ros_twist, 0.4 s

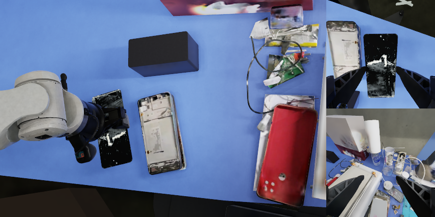R 348 -395 203, 73 34 -59, 41 -91 -2, 82. L 248 248 57, -1 4 -100, -30 95 4, 73. Camera 158 -190 856, 16 37 -92, 11 -93 -35

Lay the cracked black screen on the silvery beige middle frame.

right_twist: {linear: {x: 0.000, y: 0.000, z: 0.000}, angular: {x: 0.00, y: 0.00, z: 0.00}}
right_gripper: {position: 0.082}
left_twist: {linear: {x: -0.005, y: -0.163, z: -0.003}, angular: {x: -0.01, y: 0.00, z: -0.01}}
left_gripper: {position: 0.067}
